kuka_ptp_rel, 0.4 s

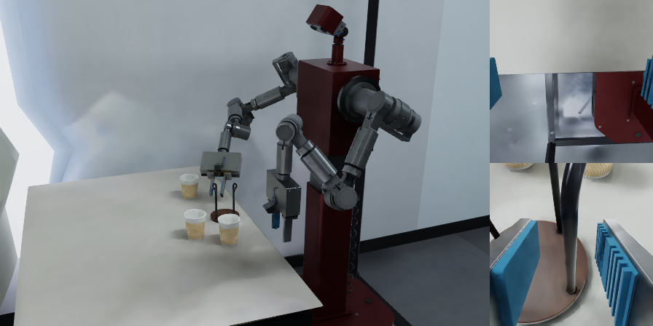R joints 149 -60 0 100 40 -26 -155, 425 -60 84, 38 73 -57, 88 -47 -2, 30. L joints -121 -77 110 -117 -35 137 -38, 366 383 133, 0 -3 -100, -1 -100 3, 74. Camera 946 1680 857, -32 -88 -34, -94 34 0

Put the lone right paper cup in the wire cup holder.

R: PTP_REL {A1 0.16, A2 2.55, A3 0.97, A4 3.90, A5 0.00, A6 -1.64, A7 0.28}
R: GRIP(29.8)
